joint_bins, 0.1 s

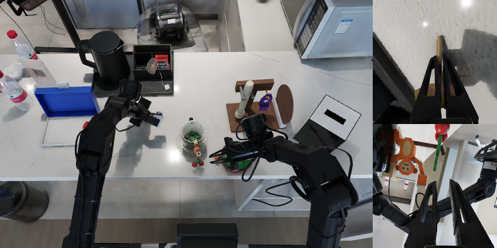R joints 22 119 -66 6 51 110, 319 -56 102, -4 84 -54, -96 -18 -22, 14. L joints -12 148 -118 30 -12 107, 542 186 17, 41 -28 -87, -75 44 -50, 5. Camera 2 28 918, 48 1 -88, 1 -100 0

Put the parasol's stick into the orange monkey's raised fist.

128 128 128 128 128 128 37 128 128 128 128 128 128 0
